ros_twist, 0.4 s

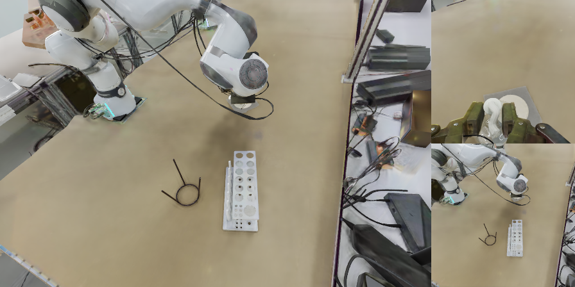R 564 140 130, -39 66 -64, 86 51 -1, 23. Camera 841 -532 641, -35 56 -75, 90 41 -12

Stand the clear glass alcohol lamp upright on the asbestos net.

twist: {linear: {x: -0.001, y: 0.129, z: -0.013}, angular: {x: 0.00, y: 0.00, z: 0.00}}
gripper: {position: 0.000}
